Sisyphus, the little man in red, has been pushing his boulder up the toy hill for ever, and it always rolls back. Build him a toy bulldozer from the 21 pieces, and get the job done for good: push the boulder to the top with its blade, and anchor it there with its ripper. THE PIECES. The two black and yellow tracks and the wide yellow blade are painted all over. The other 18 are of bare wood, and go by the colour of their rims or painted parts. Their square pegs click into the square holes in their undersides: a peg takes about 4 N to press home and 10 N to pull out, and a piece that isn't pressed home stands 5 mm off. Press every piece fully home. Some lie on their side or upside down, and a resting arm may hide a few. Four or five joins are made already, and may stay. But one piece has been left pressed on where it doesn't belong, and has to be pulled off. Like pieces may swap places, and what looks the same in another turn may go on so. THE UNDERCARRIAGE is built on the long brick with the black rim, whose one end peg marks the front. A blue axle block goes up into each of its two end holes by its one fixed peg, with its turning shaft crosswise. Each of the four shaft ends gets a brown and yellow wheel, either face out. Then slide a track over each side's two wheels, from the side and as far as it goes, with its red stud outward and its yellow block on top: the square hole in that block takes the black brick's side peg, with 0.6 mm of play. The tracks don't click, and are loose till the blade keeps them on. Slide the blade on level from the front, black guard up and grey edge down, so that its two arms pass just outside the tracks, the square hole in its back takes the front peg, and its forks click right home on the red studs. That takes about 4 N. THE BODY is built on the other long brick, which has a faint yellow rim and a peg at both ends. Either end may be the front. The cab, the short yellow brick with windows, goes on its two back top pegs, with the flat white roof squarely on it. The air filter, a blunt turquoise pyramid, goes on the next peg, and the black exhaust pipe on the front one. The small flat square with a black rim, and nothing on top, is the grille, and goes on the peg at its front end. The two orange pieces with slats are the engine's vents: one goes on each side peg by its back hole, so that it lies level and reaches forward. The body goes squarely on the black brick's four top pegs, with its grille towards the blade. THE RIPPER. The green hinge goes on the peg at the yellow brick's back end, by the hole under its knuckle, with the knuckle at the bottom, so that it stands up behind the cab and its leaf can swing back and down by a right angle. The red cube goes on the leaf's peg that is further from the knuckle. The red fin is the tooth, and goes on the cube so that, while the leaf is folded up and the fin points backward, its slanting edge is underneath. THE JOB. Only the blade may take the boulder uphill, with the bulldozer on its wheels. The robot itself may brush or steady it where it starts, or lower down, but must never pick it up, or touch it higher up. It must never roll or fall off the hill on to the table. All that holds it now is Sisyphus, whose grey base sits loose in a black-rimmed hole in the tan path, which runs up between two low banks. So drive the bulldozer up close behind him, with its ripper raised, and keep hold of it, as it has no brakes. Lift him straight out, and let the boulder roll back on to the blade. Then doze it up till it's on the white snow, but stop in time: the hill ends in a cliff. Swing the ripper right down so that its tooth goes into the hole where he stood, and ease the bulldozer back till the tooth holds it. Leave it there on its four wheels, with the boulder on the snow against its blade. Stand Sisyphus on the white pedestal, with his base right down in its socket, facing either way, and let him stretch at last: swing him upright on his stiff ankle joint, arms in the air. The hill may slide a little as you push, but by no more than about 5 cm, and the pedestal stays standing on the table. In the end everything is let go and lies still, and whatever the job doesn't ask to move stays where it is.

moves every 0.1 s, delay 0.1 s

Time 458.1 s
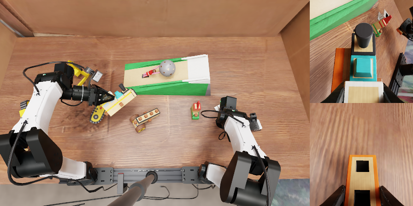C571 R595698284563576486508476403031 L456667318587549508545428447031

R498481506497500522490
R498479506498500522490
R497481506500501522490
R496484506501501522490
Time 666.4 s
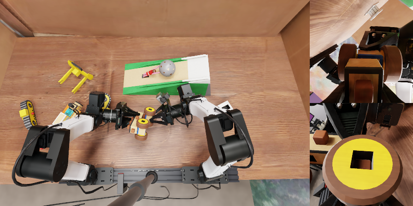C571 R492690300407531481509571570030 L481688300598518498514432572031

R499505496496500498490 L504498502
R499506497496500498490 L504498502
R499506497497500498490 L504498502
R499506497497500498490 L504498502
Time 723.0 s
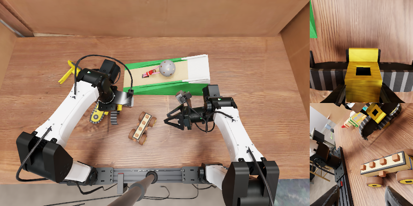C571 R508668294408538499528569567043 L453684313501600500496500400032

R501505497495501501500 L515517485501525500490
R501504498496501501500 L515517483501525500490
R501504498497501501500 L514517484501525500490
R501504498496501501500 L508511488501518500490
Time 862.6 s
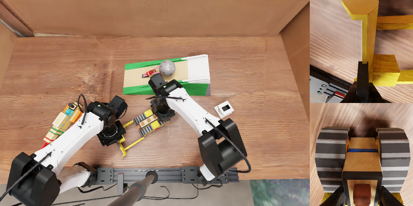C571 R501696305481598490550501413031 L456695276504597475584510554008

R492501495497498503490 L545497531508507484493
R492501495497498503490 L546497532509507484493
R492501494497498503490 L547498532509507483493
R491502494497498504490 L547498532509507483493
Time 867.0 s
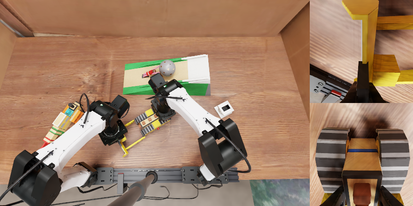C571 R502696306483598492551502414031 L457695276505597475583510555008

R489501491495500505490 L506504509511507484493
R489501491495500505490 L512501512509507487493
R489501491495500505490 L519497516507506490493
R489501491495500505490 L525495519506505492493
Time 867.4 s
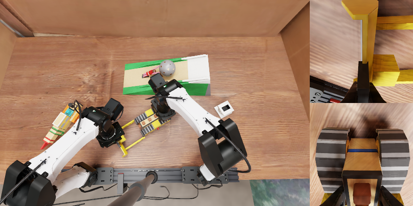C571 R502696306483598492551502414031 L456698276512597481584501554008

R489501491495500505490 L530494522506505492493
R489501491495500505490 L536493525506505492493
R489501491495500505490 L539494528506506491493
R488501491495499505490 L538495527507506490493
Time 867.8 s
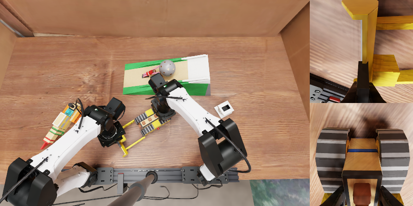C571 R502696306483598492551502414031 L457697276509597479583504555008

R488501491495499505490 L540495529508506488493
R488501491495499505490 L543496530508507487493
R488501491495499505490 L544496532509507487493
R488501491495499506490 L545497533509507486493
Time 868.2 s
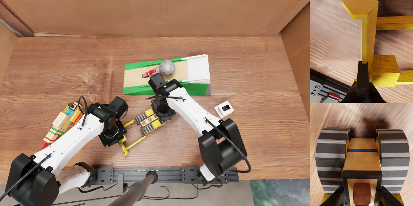C571 R502696306483598492550501414031 L457696276506597477582508556008

R488501491495499506490 L545497533510508485493
R488501491495499506490 L546498534510508485493
R488501491495498506490 L547498534510508485493
R488501491495498506490 L548498535511508484493
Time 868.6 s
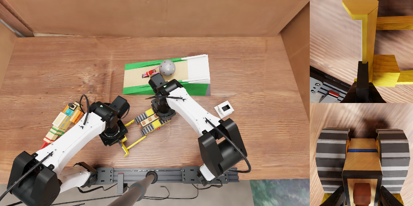C571 R502696306483598492550501413031 L458696276505597476582510557008

R488501491495498506490 L549499536511509484493
R487501491495498506490 L550499536511509483493
R487501490495498506490 L549499536511509483493
R487501490495498506490 L549499536511509483493
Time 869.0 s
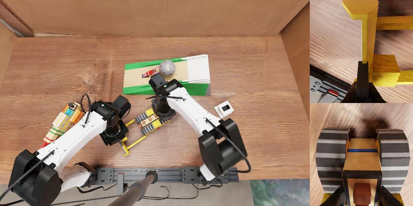C571 R502696306483598492550501413031 L458695276504597475582511557008

R487501490495498506490 L549499535511509483493
R487501490495498506490 L548500535512509483493
R487501490495498506490 L548500535512509483493
R486501490495498506490 L548500535512509483493
R486501490495498506490 L548500535511509483493
R486501490495498506490 L548500535511509483493
R487501490495498506490 L548500535512509482493
R486501490495498506490 L548500535512509482493
R486501490495498506490 L548500535512509483493
R486501490495498506490 L547500535512509483493
R486501490495498506490 L547500535511509482493
R486501490495498506490 L547500535512509482493
R486501490495498506490 L500500500500500500493
R486501490495498506490
R486501490495498506490 L499501501
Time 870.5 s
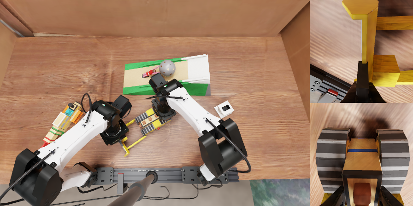C571 R503696306484598492550501413031 L459695276503597475581512557008

R486501490495498506490 L500502501
R486501490495498506490 L500501501
R487501490495498506490 L500500501500501500493
R487501490495498506490
R487501490495498506490
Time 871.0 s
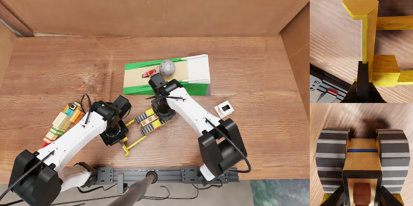C571 R502696306484598492550501413031 L458695276504597475581511558008

R487501490495498506490
R487501490495498506490
R487501490495498506490
R487501490495498506490
R487501490495498506490
R487501490495498506490
R487501490495498506490
R487501490495498506490
R487501490495498506490
R487501490495498506490
R487501490495498506490
R487501490495498506490
R487501490495498506490
R487501490495498506490 L501501504503504496493
R487501490495498506490 L501502507506506492493
R487501490495498506490 L501502509509509488493
R487501490495498506490 L503502512511512486493
R487501490495498506490 L510499514508510488493
R487501490495498506490 L518496517507509491493
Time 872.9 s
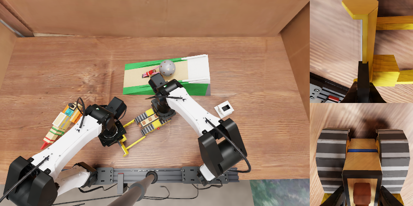C571 R502696306484598492550501413031 L457697276509597480584504555008

R487501490495498506490 L524495519506506492493
R487501490495498506490 L530494522506506492493
R487501490495498506490 L534493525506506492493
R487501490495498506490 L538494528506506491493
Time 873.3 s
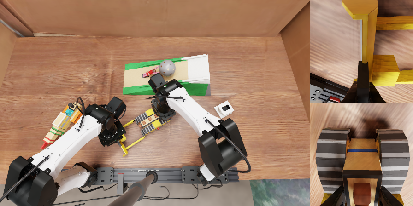C571 R502696306484598492550501413031 L457697277508597479584505554008

R487501490495498506490 L537496527507506490493
R487501490495498506490 L540497529508507488493
R487501490495498506490 L542497530508507487493
R487501490495498506490 L544497532508507487493
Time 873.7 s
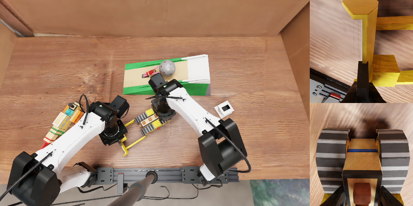C571 R502696306484598492550501413031 L457696277504597477583510555008

R487501490495498506490 L545498532509507486493
R487501490495498506490 L545499532510507485493
R487501490495498506490 L546499533510507484493
R487501490495498506490 L547499534510508484493
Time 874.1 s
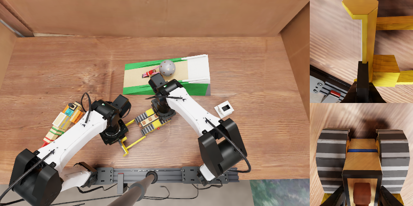C571 R502696306484598492550501413031 L458695277502597475583512555008

R487501490495498506490 L549499535510508484493
R487501490495498506490 L549499536510508484493
R487501490495498506490 L550500536511508483493
R487501490495498506490 L550500536511508483493
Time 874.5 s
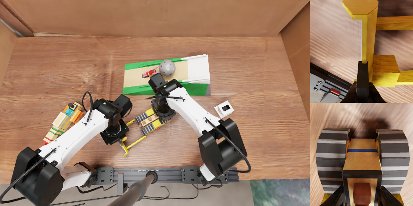C571 R503696306484598492550501413031 L458694277501597474582514555008

R487501490495498506490 L550501536511508482493
R487501490495498506490 L549501536511508482493
R487501490495498506490 L549501536511509482493
R487501490495498507490 L549501536511509482493
R487501490495498507490 L549501536511508482493
R486501490495498506490 L549501536512508482493
R486501490495498506490 L549501535511509482493
R486501490495498507490 L549501535511509482493
R486501490495498507490 L549501535512509482493
R486501490495498507490 L549501535512509482493
R486501490495498507490 L549501535511509482493
R486501490495498507490 L549501535511509482493
R486501490495498507490 L500500500500500500493
R486501490495498507490
R486501490495498507490 L499501501
R486501490495498507490
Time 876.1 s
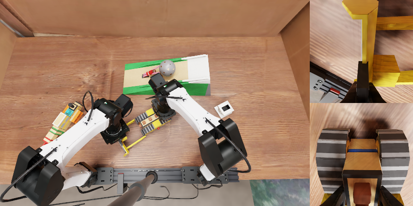C571 R503696306484598492550501413031 L458694277500597474582515556008

R486501490495498507490
R487501490495498506490 L500501501500500500493
R487501489495498506490 L500500501
R487501490495499506490
R487501490495499506490
R487501489495499506490
R487501489495499506490
R487501490495499506490
R487501490495499506490
R487501490495499506490
R487501490495499506490
R487501490495499506490
R487501489495499506490
R487501489495499506490
R487501490495499506490
R487501489495499506490
R487501490495499506490
R487501490495499506490 L501502503503502495493
R487501489495499506490 L502503506507505491493
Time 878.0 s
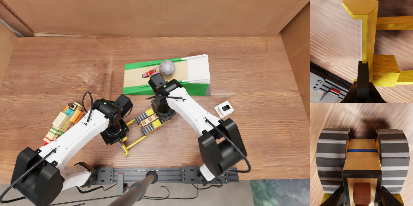C571 R502696306484598492550501414031 L458694277501597475582514556008

R487501489495499506490 L503504507510507487493
R487501490495499506490 L505503509512509485493
R487501490494499506490 L512500513509508488493
R487501489494499506490 L519496516507507491493
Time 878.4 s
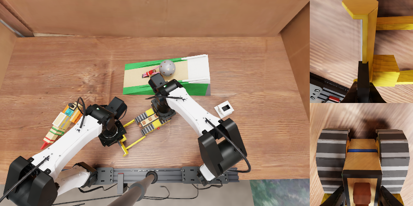C571 R502696306484598492550501414031 L457697276508598480584504555008

R487501490495499506490 L525494519506506493493
R487501490495499506490 L530493522506506493493
R487501489495499506490 L535493525506506493493
R487501489494499506490 L539494528506506491493
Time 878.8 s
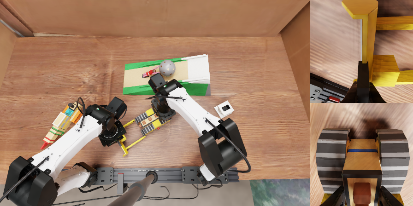C571 R502696306484598492550501414031 L457696277507598479583505555008

R487501489494499506490 L538495527507507490493
R487501490495499506490 L540496529508507489493
R487501490495499507490 L543497530509507488493
R487501489495498507490 L545497532509507487493
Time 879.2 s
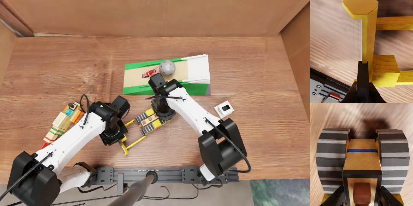C571 R503696306484598492550501414031 L458695277503597477583510555008

R487501489494498506490 L545497532509507486493
R487501489494498507490 L546498533510507486493
R486501490495498507490 L547498533510507485493
R486501489495498507490 L548499534510507485493
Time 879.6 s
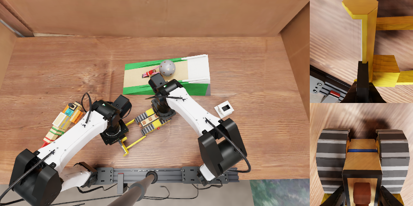C571 R503696306484598492550501413031 L458695277502597476583512555008

R487501489495498507490 L549499535510507484493
R487501489494498507490 L550499535511507484493
R486501489494498507490 L551500536511508484493
R486501489495498507490 L551500536511508484493
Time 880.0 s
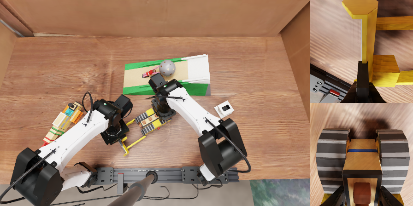C571 R503696306484598492550501413031 L458695277501597475582513555008

R486501489495498507490 L550500535511508484493
R486501489494498507490 L550500535511508483493
R486501489494498507490 L550500535511508483493
R485501489494498507490 L550500535511508483493
R485501489495498507490 L549500535511508483493
R485501489495498507490 L549500534511508483493
R485501488494498507490 L549500534511508483493
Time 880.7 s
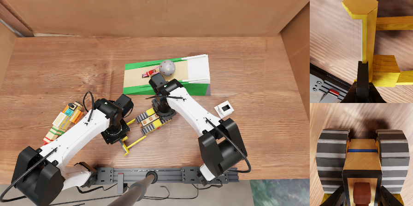C571 R503696307485599493550501413031 L459694277500597475582514555008

R484501488494498507490 L549500534511508483493
R483501488494498508490 L548500533511507483493
R483501488494498508490 L547500533511507483493
R483501488494498508490 L547500532511507483493
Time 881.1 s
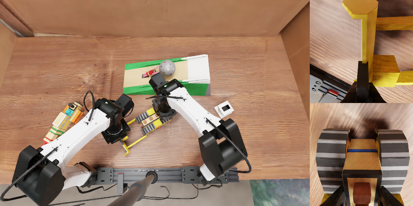C571 R504696307485599493549501413031 L459694278500597475582514555008

R483501487494498508490 L547500532511507483493
R483501487494497508490 L547500532511507483493
R483501487494497508490 L547500532511507483493
R482501487493498508490 L547500532511507483493
R482501487493498508490 L547500532511507483493
R482501487494498508490 L547500532511507483493
R482501487494498508490 L547500532511507483493
R482501487493497508490 L546500532511507483493
R482501487493497508490 L546500532511507483493
R482501487494497508490 L546500532511507483493
R482501487494497508490 L500500500500500500493
R482501487493497508490
R482501487493497508490 L499501501
R482501487494497508490
R482501487494497508490 L500501502
R483501487493498508490 L501501502
R483501487493498508490 L501501502
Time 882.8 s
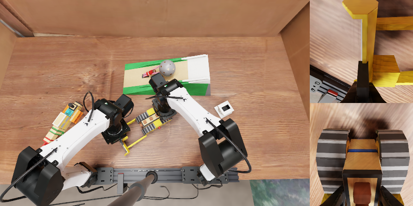C571 R504696307485599493550501413031 L459695278501597476582513556008

R483501488494498508490 L501501502
R483501487494498508490 L501500501500500500493
R483501487494498508490
R483501487493498508490
R483501487493498508490
R483501488494498508490
R483501487494498508490
R483501487494498508490
R483501487493498508490
R483501487493498508490
R483501488494498508490
R483501487494498508490
R483501487494498508490
R483501487493498508490
R483501487493498508490
R483501487494498508490
R483501488494498508490
R500500500500500500490
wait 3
L501502504503503496493
L502503506507505491493
L503504507510507487493
L505503509512509485493
L512499513509508488493
L519496516507507492493
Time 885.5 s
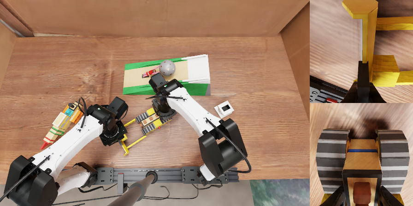C571 R504696307486599493550502413031 L458697277508598482584503554008

L525494519506506493493
L530493522506506493493
L535493525506506493493
R498500499 L539493527506506492493
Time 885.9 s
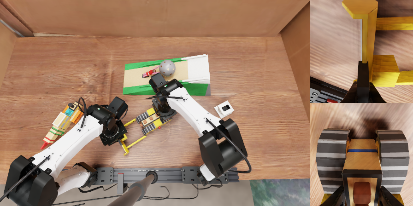C571 R504696307486599494550502413031 L458697278507598481584504553008

R497501498 L538494525507505491493
R494502497498500503490 L538494525507505490493
R492503495497499503490 L539494525507505490493
R491503495497499504490 L540494526507505489493
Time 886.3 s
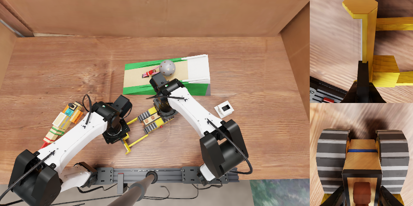C571 R506696308489599496550502413031 L460696279505598481584506553008

R490503495497499504490 L539495526507505489493
R488504493496499505490 L538495525507505489493
R487504492495499506490 L538494525507505489493
R486504492495499506490 L539494525507505488493
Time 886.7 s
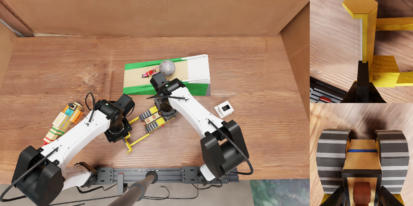C571 R507695309491600498549502413031 L462696280504598480585507553008

R485505491494499507490 L539495524508505488493
R484505491494499507490 L539495524508505488493
R484505490494499507490 L539494525508505488493
R483505490494499507490 L539494525508506488493
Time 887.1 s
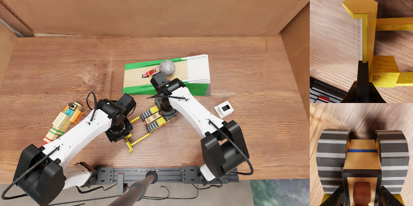C571 R508695309492600498549502413031 L463696281504598480584507554008

R483505490494499508490 L538495525508506488493
R482505490494499508490 L537495524508506488493
R482506489494499508490 L537495524508506488493
R482506489493499508490 L536495523508506488493
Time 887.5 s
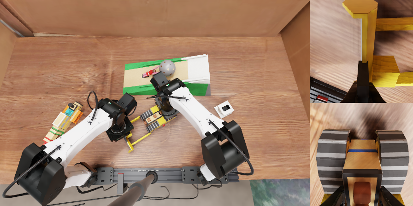C571 R508695309493600499549503413031 L463696281504598480584507553008

R482506489493499508490 L536495523508506488493
R481506489493499509490 L536495523508506488493
R481506489493499509490 L536495523508506488493
R481506489493499509490 L536495523508506488493
R481506489493499509490 L536495523508506488493
R481506489493499509490 L535495523508506488493
R481506488493499509490 L535495523508506488493
R481506488493499509490 L535495523508506488493
R481506488493499509490 L535495523508506488493
R481506488493499509490 L535495523508506488493
R481506488493499509490 L535495523508506488493
R480506488493499509490 L500500500500500500493
R480506488493499509490
R480506488493499509490 L498501499
R480506488493499509490
R481506488493499509490
R482505489493499508490
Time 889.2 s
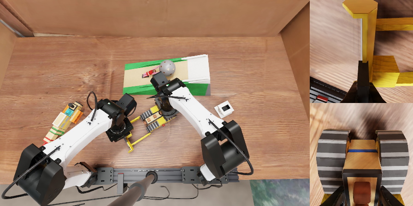C571 R508695309492600499550503413031 L463696281504598480584507554008

R483505489494499508490 L501501502
R483505490494499508490 L501500502
R483505490494499508490 L502500502500501500493
R483505490494499508490 L502500502
R483505490494499508490 L503500503
R483505489494499507490 L502500503
R483505490494499507490 L502500503
R483505490494499508490 L503500503
R483505490494499508490 L503500503
R483505490494499507490 L503500503
R483505490494499507490 L503500503
R483505490494499508490 L502500503
R483505490494499508490 L502500503
R483505490494499507490 L502500503
R483505490494499507490 L502500503
R483505490494499508490 L503500503
R483505490494499508490 L503500503
R483505490494499507490 L503500503
R483505490494499507490 L503502504504502496493
R483505490494499508490 L504503505508504491493
R483505490494499508490 L505505506512505488493
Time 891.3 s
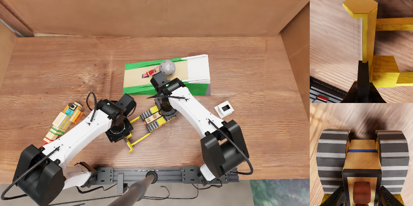C571 R508695309492600498550502413031 L463697280506598481583506555008

R484504490494500507490 L507504508514507486493
R484504490494500507490 L513500512511507489493
R484504490494500507490 L520497516508506492493
R485504490494500507490 L525496519506506493493
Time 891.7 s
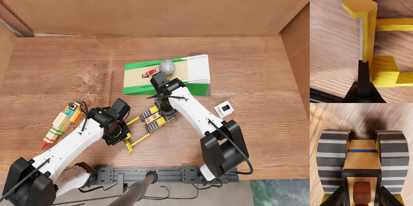C571 R507695309491600498550503414031 L462698280513598488584496555008

R485504490494500507490 L530495522506506493493
R485504490494500507490 L535494525506506493493
R484504490494500507490 L539493527506506493493
R484504490494500507490 L538493527507506491493
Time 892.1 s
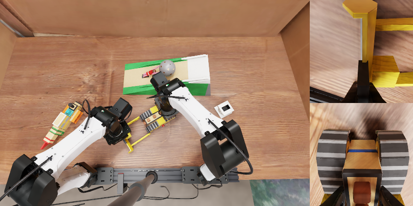C571 R508695309492600498549502413031 L462698280510599487584499555008

R484504490494499507490 L541494528508507489493
R484504490494499507490 L543493530509507488493
R484504490494499508490 L545493532509507488493
R483504490495498508490 L545493532509508488493
